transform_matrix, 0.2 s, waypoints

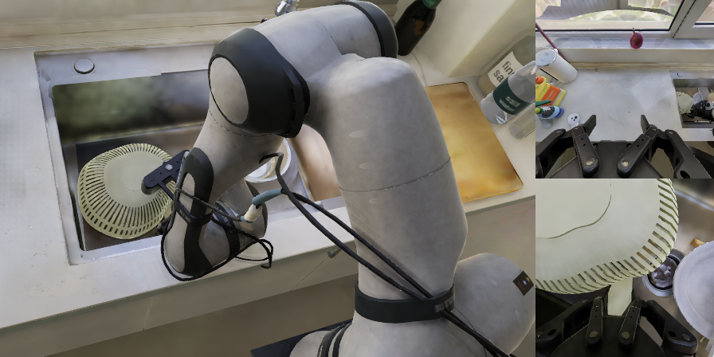R 397 -220 21, 12 7 -99, 45 -89 0, 48. L 351 404 614, 48 -1 -88, -1 -100 1, 89. Camera 4 -8 1073, 37 -37 -85, -31 -92 26
right matrix: 0.884 0.451 0.122 0.397 0.446 -0.892 0.067 -0.220 0.140 -0.005 -0.990 0.021; gripper: 0.048
left matrix: 0.877 -0.007 0.480 0.351 -0.003 -1.000 -0.009 0.404 0.480 0.007 -0.877 0.614; gripper: 0.089

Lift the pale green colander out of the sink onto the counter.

right matrix: 0.886 0.448 0.121 0.398 0.444 -0.894 0.059 -0.224 0.135 0.002 -0.991 0.047; gripper: 0.008
